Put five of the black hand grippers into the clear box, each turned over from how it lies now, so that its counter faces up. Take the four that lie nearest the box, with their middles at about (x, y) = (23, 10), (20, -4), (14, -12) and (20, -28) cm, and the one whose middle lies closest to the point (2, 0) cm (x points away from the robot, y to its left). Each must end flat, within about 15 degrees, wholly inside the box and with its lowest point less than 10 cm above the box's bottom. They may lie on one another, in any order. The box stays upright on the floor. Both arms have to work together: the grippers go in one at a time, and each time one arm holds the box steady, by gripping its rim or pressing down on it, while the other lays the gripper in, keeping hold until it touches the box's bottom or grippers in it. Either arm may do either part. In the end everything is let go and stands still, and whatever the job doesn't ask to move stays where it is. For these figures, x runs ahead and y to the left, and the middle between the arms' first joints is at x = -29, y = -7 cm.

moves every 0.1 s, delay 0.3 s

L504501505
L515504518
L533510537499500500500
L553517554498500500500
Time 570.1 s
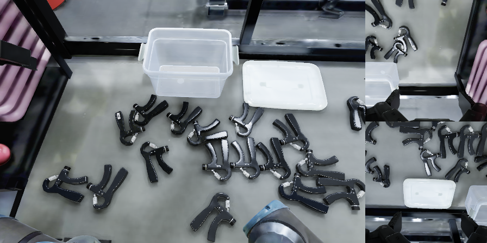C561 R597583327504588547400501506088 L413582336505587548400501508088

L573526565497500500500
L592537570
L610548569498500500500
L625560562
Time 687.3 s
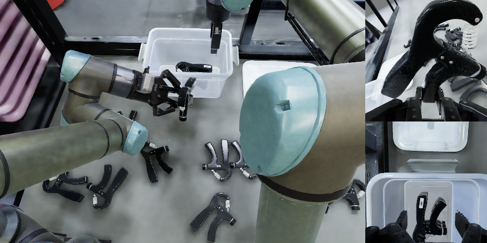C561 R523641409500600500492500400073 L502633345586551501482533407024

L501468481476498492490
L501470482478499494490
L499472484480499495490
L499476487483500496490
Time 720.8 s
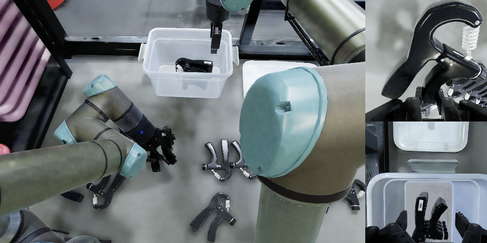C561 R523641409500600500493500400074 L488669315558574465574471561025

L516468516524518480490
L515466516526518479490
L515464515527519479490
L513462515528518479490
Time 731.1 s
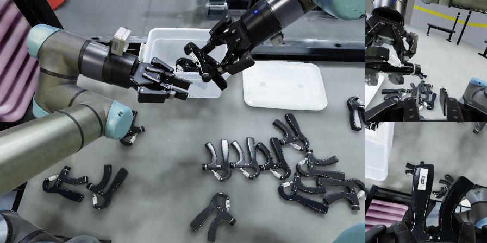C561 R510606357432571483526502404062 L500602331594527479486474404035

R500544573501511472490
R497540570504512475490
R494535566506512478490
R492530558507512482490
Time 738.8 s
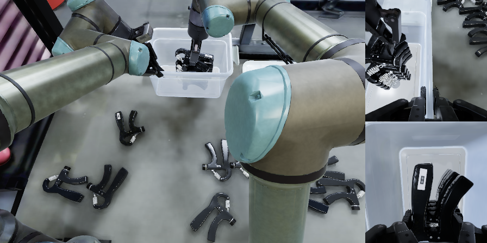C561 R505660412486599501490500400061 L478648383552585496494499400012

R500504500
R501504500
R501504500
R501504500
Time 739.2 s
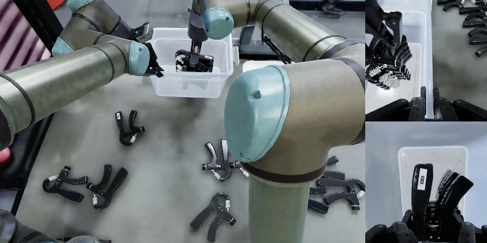C561 R505661412486599501490500400061 L478648383552585496494499400012

R501504500
R501505500499501500490
R501505500
R501504500
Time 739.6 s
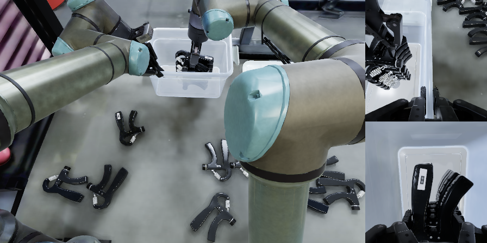C561 R505662412486599501490500400061 L478648383552585496494499400012

R501503500
R501504500
R501504500
R501503500
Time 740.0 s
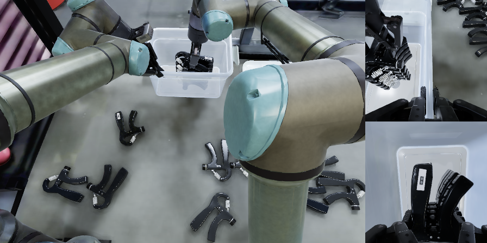C561 R505663412486599501490499401061 L478648383552585496494499400012

R501502500
R501502500
hold
hold
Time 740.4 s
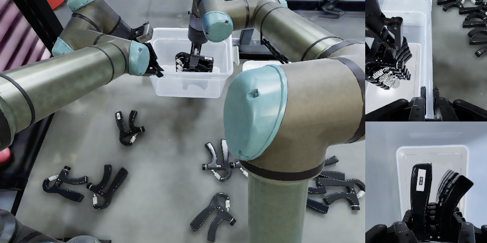C561 R505664412486599500490499401061 L478648383552585496494499400012

hold
hold
R500501501500500500514
R500501501500500500513
R500500501500500500513
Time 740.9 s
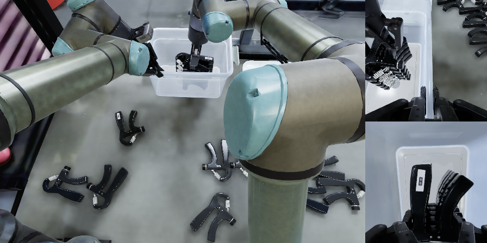C561 R505664412486599500489499401061 L478648383552585496494499400012

R500499501501500500507
hold
hold
R500498500
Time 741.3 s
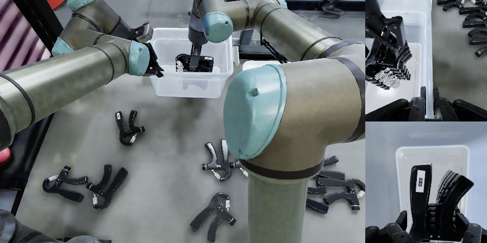C561 R505665412486599500489499401074 L478648383552585496494499400012

hold
hold
L500499500500500500524
R500499500 L500499500500500500524
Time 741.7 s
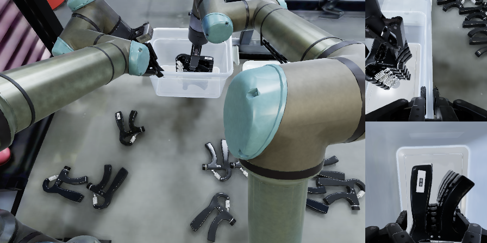C561 R505665412486599501489499401074 L478648383552585496494499400012

R500493500 L500493500500500500524
R500487500 L499487501501500500515
R500483500 L499481501
R500484500 L499480501
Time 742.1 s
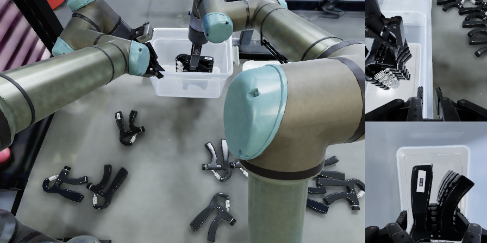C561 R505664412486599501489499401074 L478648383552585496494499400033

R500484500 L499480501
R500483500 L499481501
R500489500 L499487501
R500489500 L500489501
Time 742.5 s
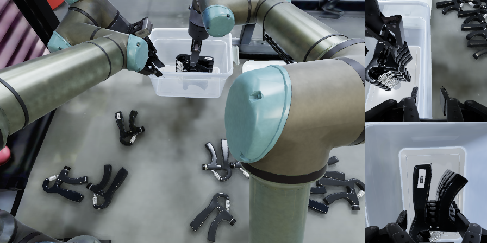C561 R505658412486599501489500401074 L478642383553585496494499400035

R500488500 L500491501
R500483500 L499488501
R500483500 L499489500
R500483500 L499488500
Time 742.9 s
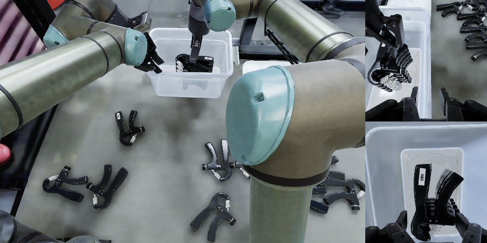C561 R505653412486599501489500401074 L478639383553585496494500400035

R500483500 L499489501
R500484500 L499488501
R500484500 L499489501
R500489500 L499491501
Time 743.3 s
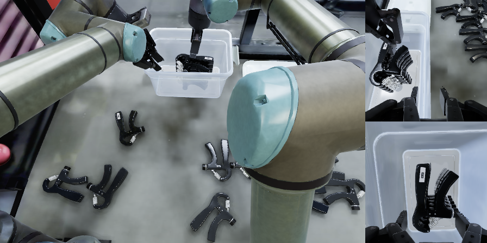C561 R505647412486599501489500401074 L478635383553585496494500400035

R500488500 L499489501
R500487499 L499485501
R500483500 L499480500
R500483500 L499480501
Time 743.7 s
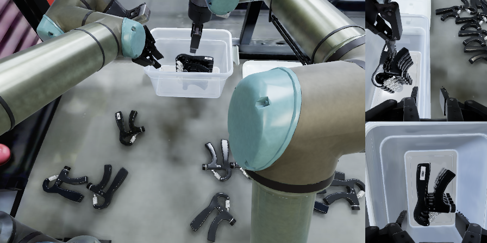C561 R505643412486599501489499401074 L478633383552585496494499400035

R500489500 L499486500
R500495500 L499493501
L499497500
L499498501
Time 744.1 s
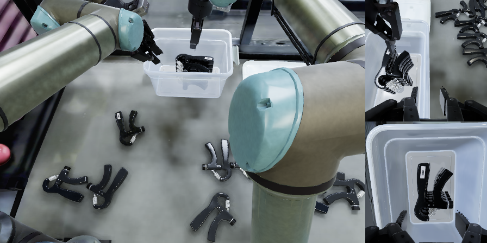C561 R505637412486599501489500401074 L478627383553585496494500400035

L499498500
L499498500
L499498500
hold
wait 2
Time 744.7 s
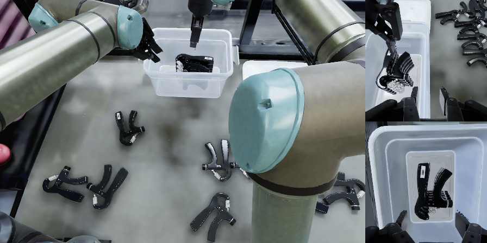C561 R505637412486599501489500401074 L478627383553585497494500400035

hold
hold
hold
hold
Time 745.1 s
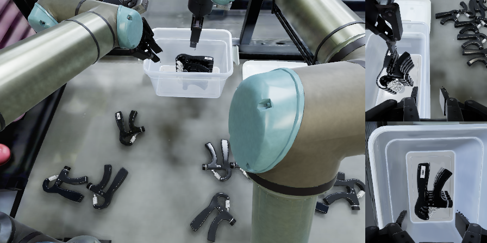C561 R505637412486599501489500401074 L478627383553585497494500400035

hold
hold
hold
hold
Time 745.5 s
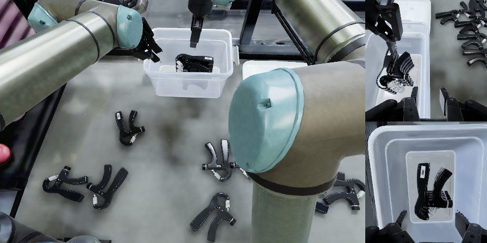C561 R505637412486599501489500401074 L478627383553585497494500400035

hold
hold
hold
hold
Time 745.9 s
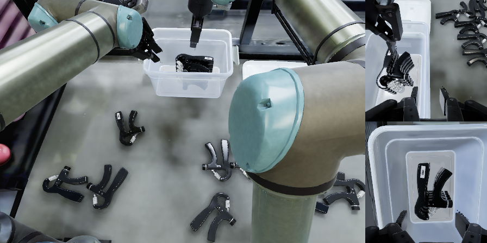C561 R505637412486599501489500401074 L478627383553585497494500400035

done
